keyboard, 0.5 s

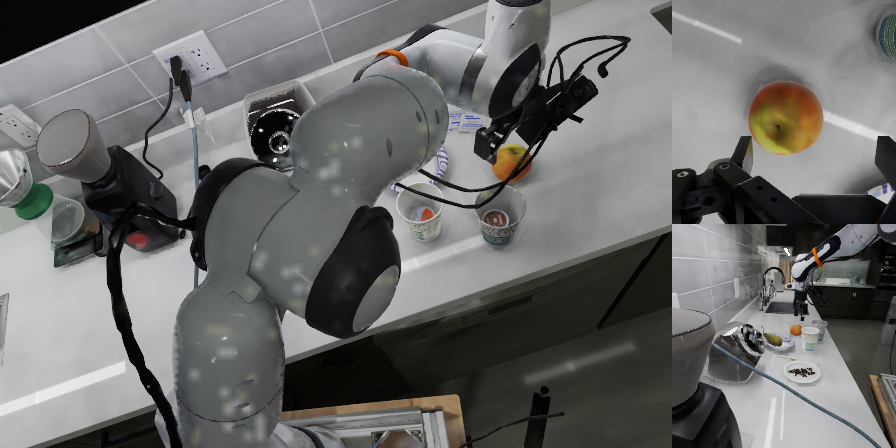R 123 816 569, 0 100 0, -80 0 -60, 88. Camera 925, -23 85 47, 97 26 0

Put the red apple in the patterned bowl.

-
